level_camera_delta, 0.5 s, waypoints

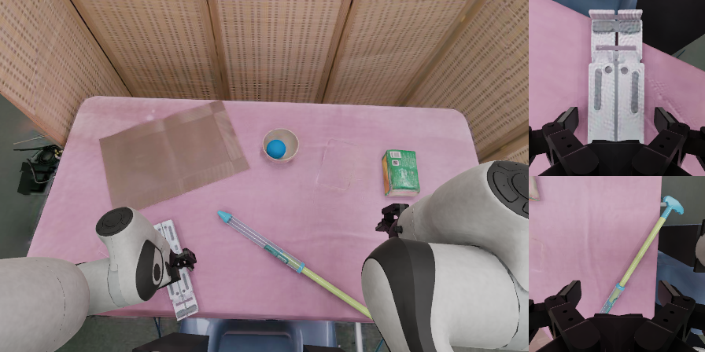R 240 571 80, -1 100 -3, -5 -4 -100, 85. L -242 846 57, 11 97 -23, -92 1 -39, 85. Camera 869, 1 92 39, 100 -1 0

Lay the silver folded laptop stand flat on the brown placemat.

L502504498500501500500
